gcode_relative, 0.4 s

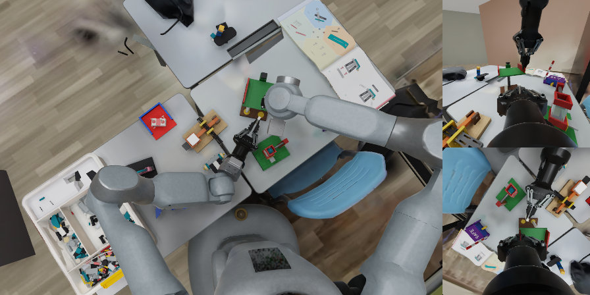R 533 -120 150, 24 -8 -97, 31 95 0, 5. L 498 -72 93, 79 -54 -27, -57 -82 -1, 7. Camera 257 85 1165, 14 -2 -99, -10 -100 0

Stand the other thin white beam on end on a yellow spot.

T1 G91 G1 X0.0 Y0.0 Z0.0 A-0.1 B0.0 C0.1 S0.0
T2 G91 G1 X14.8 Y-12.3 Z-3.5 A-1.0 B0.1 C1.2 S0.0
